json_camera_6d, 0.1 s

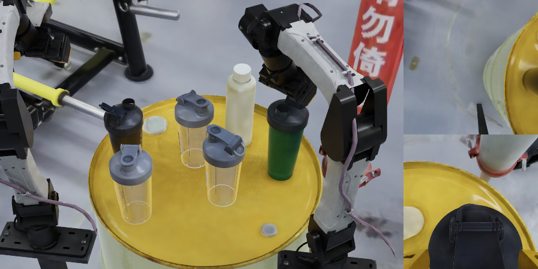R 199 -95 1250, 33 40 85, 72 47 -50, 59. L -360 -173 1248, 6 32 95, 99 8 -9, 94. Camera 1043, 0 -73 -69
{"right": {"position": [0.199, -0.095, 1.250], "rotation": [0.604, -0.786, 0.135, 0.724, 0.470, -0.504], "gripper": 0.059}, "left": {"position": [-0.360, -0.173, 1.248], "rotation": [0.107, -0.944, 0.312, 0.993, 0.082, -0.090], "gripper": 0.094}}

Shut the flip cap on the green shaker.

{"right": {"position": [0.199, -0.095, 1.250], "rotation": [0.604, -0.785, 0.136, 0.724, 0.470, -0.504], "gripper": 0.026}, "left": {"position": [-0.360, -0.173, 1.248], "rotation": [0.107, -0.944, 0.312, 0.992, 0.083, -0.090], "gripper": 0.094}}
